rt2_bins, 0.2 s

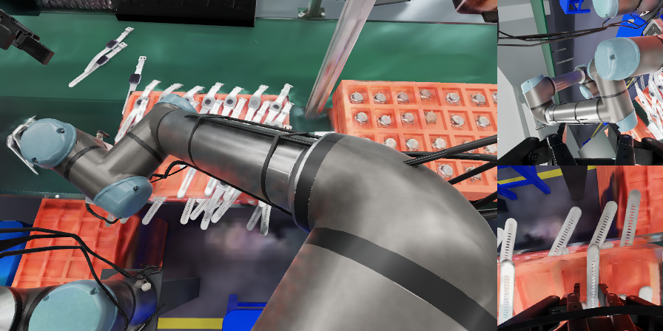R 316 292 68, 20 -4 -98, 17 98 0, 28. L 342 289 467, -50 -80 -33, 48 6 -88, 59. Camera 75 -5 710, 39 1 -92, 1 -100 -1

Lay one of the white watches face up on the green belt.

0 124 128 152 128 128 128 150 128 128 128 128 128 128 85
